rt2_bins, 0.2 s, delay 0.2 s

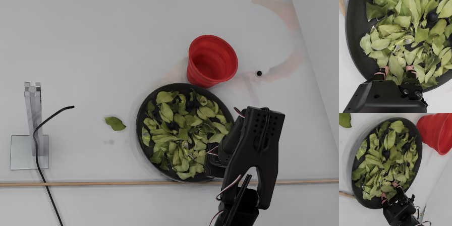R 179 -69 20, 22 -15 -96, 94 -22 25, 33. Camera -32 257 753, 38 -30 -87, -12 -95 27

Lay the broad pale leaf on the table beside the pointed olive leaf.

0 128 128 128 128 127 128 194
